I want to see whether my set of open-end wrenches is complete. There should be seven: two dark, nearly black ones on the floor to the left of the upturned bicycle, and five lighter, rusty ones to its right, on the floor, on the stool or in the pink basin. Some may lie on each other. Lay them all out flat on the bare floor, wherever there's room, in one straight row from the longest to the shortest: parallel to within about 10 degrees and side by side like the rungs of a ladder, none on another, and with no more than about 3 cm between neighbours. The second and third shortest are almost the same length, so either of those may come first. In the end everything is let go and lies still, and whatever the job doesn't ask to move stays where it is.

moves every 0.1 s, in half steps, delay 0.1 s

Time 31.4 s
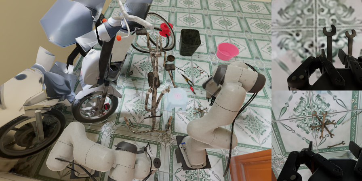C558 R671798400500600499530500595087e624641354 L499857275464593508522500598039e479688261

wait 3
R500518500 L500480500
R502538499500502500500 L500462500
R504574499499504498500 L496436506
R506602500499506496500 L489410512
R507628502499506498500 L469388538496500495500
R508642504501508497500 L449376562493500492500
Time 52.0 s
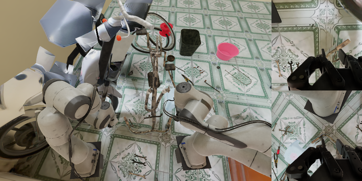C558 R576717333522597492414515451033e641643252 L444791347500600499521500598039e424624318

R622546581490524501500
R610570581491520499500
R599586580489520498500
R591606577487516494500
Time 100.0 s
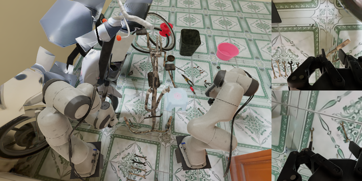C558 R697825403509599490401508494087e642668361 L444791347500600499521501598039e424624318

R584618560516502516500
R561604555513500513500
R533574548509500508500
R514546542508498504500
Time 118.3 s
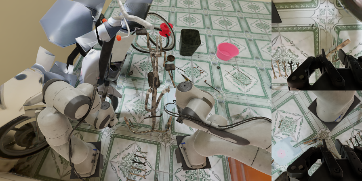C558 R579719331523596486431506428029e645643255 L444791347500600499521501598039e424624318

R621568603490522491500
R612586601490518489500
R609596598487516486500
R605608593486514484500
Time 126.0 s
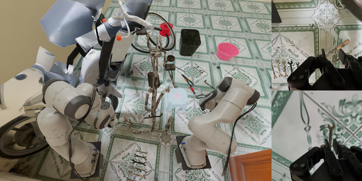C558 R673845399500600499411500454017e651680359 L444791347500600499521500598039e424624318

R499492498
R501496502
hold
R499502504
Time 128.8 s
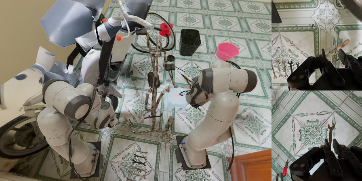C558 R629781378528593477416512446017e598622332 L444791347500600499521500598039e424624318

R405350425494498506490
R406352422496496508490
R403354419497494510490
R403358414499492511490
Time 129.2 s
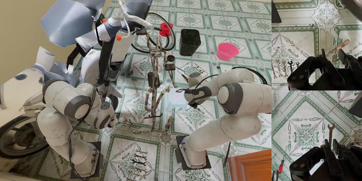C558 R618764370527593474417509444017e606615308 L444791347500600499521500598039e424624318

R404362410500490513490
R402368402501490515490
R400374399501488515490
R398382393503486516490
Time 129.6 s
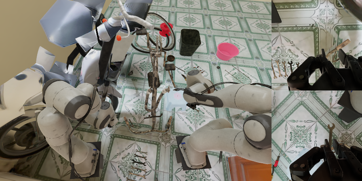C558 R604742357526593474421505439017e619620277 L444791347500600499521500598039e424624318

R398388387505482515490
R398398380507480515490
R397408377509476514490
R393424371508474512490
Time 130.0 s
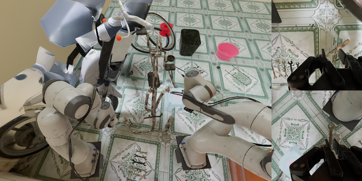C558 R590727343524595479426504432017e632633258 L444791347500600499521500598039e424624318

R391438370508472512490
R384466370506470511490
R379486374503468508490
R377518385497468505490
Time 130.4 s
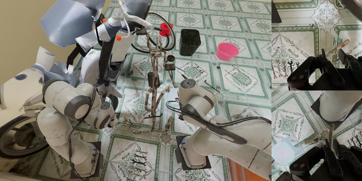C558 R573720327521597489436505423017e645644254 L444791347500600499521500598039e424624318

R376542394492468503490
R374570414488470502490
R374590427485474499490e402364603
R380608437482476496490e355346608
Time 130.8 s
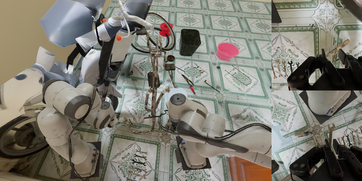C558 R556728316517598493449503414017e646639263 L444791347500600499521500598039e424624318

R384620444478478493490
R388630449478480493490
R390636451477478493490
R392640454477480495490
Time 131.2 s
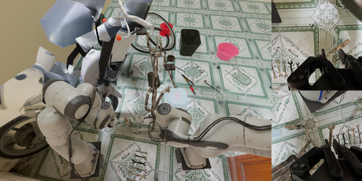C558 R543743313517598493456501410017e630625274 L444791347500600499521500598039e424624318

R392644456477480495490
R395650457480482496490
R398658461480484498490
R406666466485486499490
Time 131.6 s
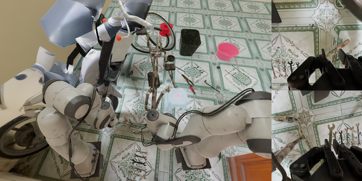C558 R529765309516598490464497407017e596615292 L444791347500600499521500598039e424624318

R413672474487486500490
R421678478491490503490
R427682485493494504490
R437686488497496505490
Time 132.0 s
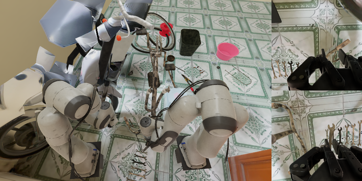C558 R519786308512599490472493404017e566622307 L444791347500600499521500598039e424624318

R444690491502496506490
R449692494506496506490
R453694497509496508490
R458694501511496509490
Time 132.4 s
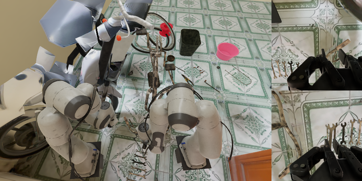C558 R514806306508599490474493404017e543638314 L444791347500600499521500598039e424624318

R462696507513496508490
R470694510515496508490
R473694513515496508490
R477670514513498506490
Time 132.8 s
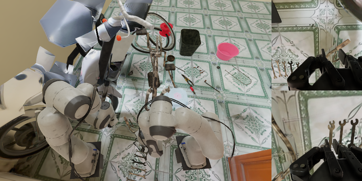C558 R510833306503600495477496403017e525664310 L444791347500600499521500598039e424624318

R480650515510500505490
R482616517510500503490
R482592517508502504490
R482568517507502502490
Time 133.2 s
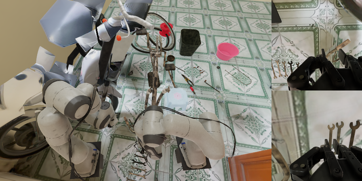C558 R510849306501600497478497403017e519681308 L444791347500600499521500598039e424624318

R486552513507502502490
R487536513506500500490
R489526512506500500490
R492518513506500500514
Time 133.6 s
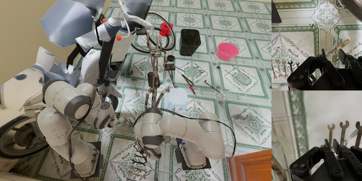C558 R509855306500600497478498403017e518688308 L444791347500600499521500598039e424624318

R494516513506500500507
R496514512506500500507
R496514512506500500500
R497514510
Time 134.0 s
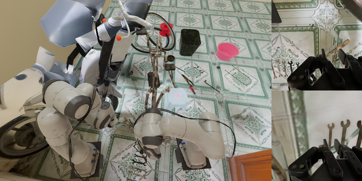C558 R508856307500600499477499403023e518688307 L444791347500600499521500598039e424624318

R497512505
R499508503
R501504502
hold
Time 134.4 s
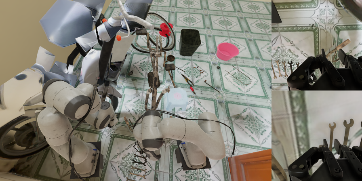C558 R508857307500600500478500402023e518689305 L444791347500600499521500598039e424624318

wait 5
R501480502
R501462502
R500434500
R499406496
R493372479
R489346461
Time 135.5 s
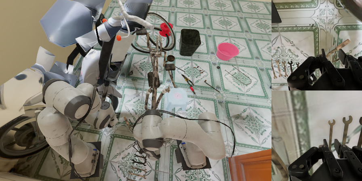C558 R506853308499600501478500403023e518685304 L444791347500600499521500598039e424624318

R483336438499500496540
R481332420497502492540
R482332415497502492540
R485332418497502492540
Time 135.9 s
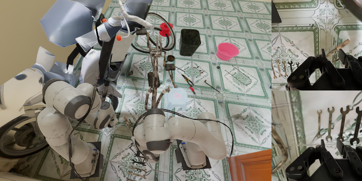C558 R497833299497600501478500402045e523666297 L444791347500600499521500598039e424624318

R491340429497502492540
R495348436497502492533
R503370453499502492523
R509392465500502494513
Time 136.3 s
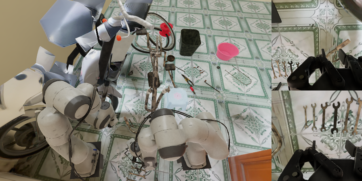C558 R491815287498600500478500403083e532650289 L444791347500600499521500598039e424624318

R520426485500500494500
R527454499500500494500
R532472508500502494500
R532482512500502494500
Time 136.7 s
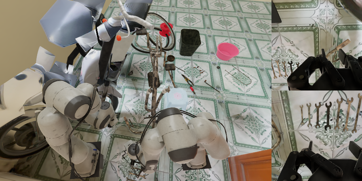C558 R489808284498600500478500402087e537643287 L444791347500600499521500598039e424624318

R529482509
R526482508
R521480506
R514482504
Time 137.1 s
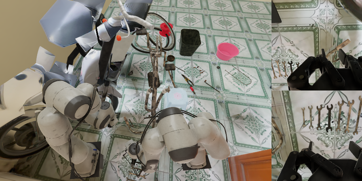C558 R492807285500600501477501403087e538642287 L444791347500600499521500598039e424624318

R507486502
R503494501
hold
R498504501
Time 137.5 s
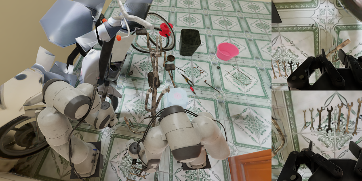C558 R493804285500600500477500403087e540640288 L444791347500600499521500598039e424624318

R498506501
R497506499
R497506497
R497506497
R497506497
R497506499
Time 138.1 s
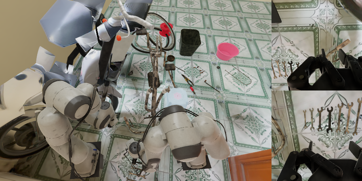C558 R493804285500600500477500403087e540639288 L444791347500600499521500598039e424624318

R497506499
R496506501
R496506501
R496506501
R494504500
R494504500
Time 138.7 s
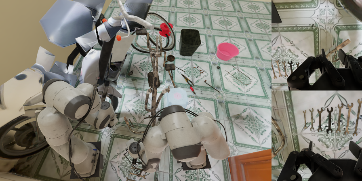C558 R494805285501600500477500403087e540640288 L444791347500600499521500598039e424624318

R496502499
hold
hold
hold
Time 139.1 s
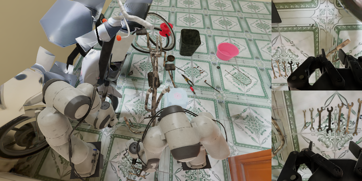C558 R493805285501600500477500403087e539640288 L444791347500600499521500598039e424624318

hold
hold
hold
hold
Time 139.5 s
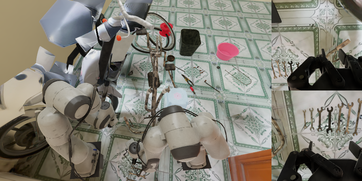C558 R493805285501600500477500403087e539640288 L444791347500600499521500598039e424624318

hold
hold
hold
hold
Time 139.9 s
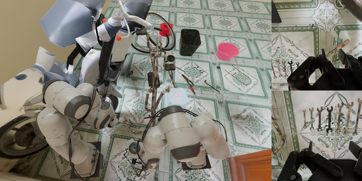C558 R493805285500600500477500403087e539640288 L444791347500600499521500598039e424624318

hold
hold
hold
hold
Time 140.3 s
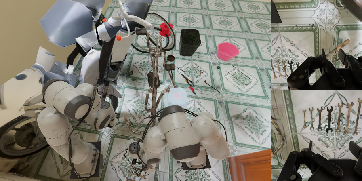C558 R493805285500600500477500403087e539640288 L444791347500600499521500598039e424624318

done
